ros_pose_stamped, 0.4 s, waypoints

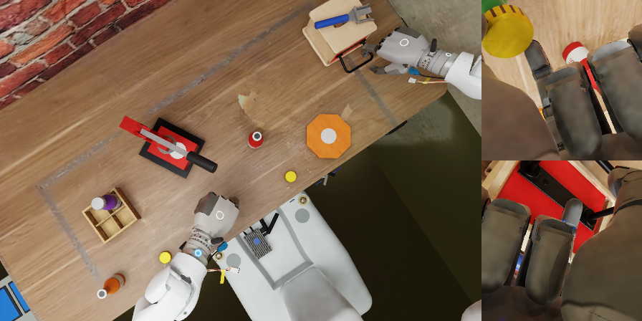R 537 -525 82, 21 -1 -98, -98 2 -21, 29, tips -66 -142 232, -63 -180 233, -33 -144 134, -12 -146 130, 7 -153 122. L 409 65 132, 14 10 -98, 64 -77 1, 32, tips -56 143 218, -56 187 220, -24 149 122, -4 151 119, 16 156 110. Camera 450 -7 979, 6 -5 -100, -55 -83 1
right_pose: {position: {x: 0.5366, y: -0.5250, z: 0.0816}, orientation: {x: -0.697, y: 0.709, z: -0.079, w: 0.073}}
right_gripper: {position: 0.0289}
right_thumb: {thumb_x: -0.0657, thumb_y: -0.1423, thumb_z: 0.2316}
right_index: {index_x: -0.0627, index_y: -0.1805, index_z: 0.2326}
right_middle: {middle_x: -0.0332, middle_y: -0.1436, middle_z: 0.1338}
right_ring: {ring_x: -0.0125, ring_y: -0.1461, ring_z: 0.1302}
right_little: {little_x: 0.0068, little_y: -0.1528, little_z: 0.1220}
left_pose: {position: {x: 0.4088, y: 0.0647, z: 0.1315}, orientation: {x: -0.936, y: -0.341, z: -0.086, w: 0.024}}
left_gripper: {position: 0.0317}
left_thumb: {thumb_x: -0.0557, thumb_y: 0.1431, thumb_z: 0.2182}
left_index: {index_x: -0.0561, index_y: 0.1873, index_z: 0.2201}
left_middle: {middle_x: -0.0244, middle_y: 0.1485, middle_z: 0.1217}
left_ring: {ring_x: -0.0036, ring_y: 0.1508, ring_z: 0.1185}
left_little: {little_x: 0.0160, little_y: 0.1562, little_z: 0.1101}

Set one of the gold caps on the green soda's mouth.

right_pose: {position: {x: 0.5255, y: -0.5057, z: 0.1016}, orientation: {x: -0.697, y: 0.709, z: -0.079, w: 0.074}}
right_gripper: {position: 0.0280}
right_thumb: {thumb_x: -0.0663, thumb_y: -0.1411, thumb_z: 0.2319}
right_index: {index_x: -0.0625, index_y: -0.1799, index_z: 0.2324}
left_pose: {position: {x: 0.4072, y: 0.0658, z: 0.1295}, orientation: {x: -0.935, y: -0.345, z: -0.080, w: 0.029}}
left_gripper: {position: 0.0491}
left_thumb: {thumb_x: -0.0587, thumb_y: 0.1369, thumb_z: 0.2195}
left_index: {index_x: -0.0577, index_y: 0.1913, index_z: 0.2206}
